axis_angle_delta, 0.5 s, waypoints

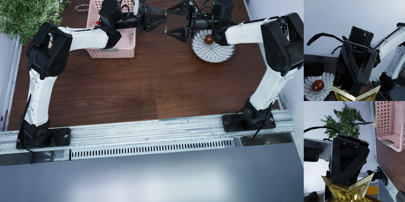R 344 -113 213, 10 99 -4, -13 -2 -99, 94. L 349 -91 238, -10 -99 14, -89 15 42, 49. Camera -231 -8 843, 39 -2 -92, -8 -100 -1

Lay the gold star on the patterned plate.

right position: 1.0 1.1 0.7; rotation: 0.12 -0.88 -0.46 2.1; gripper: 9.4
left gripper: 3.4
